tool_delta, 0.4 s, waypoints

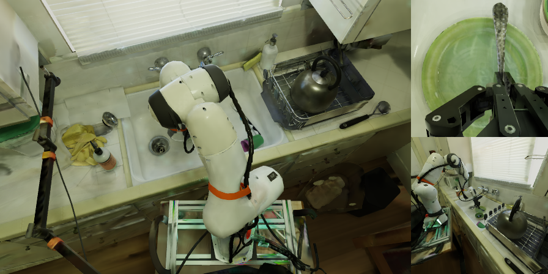R -90 1189 669, 33 91 24, 50 5 -86, 8. Camera 1075, 0 89 45, 100 0 0

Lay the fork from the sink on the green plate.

R495495514503501499492
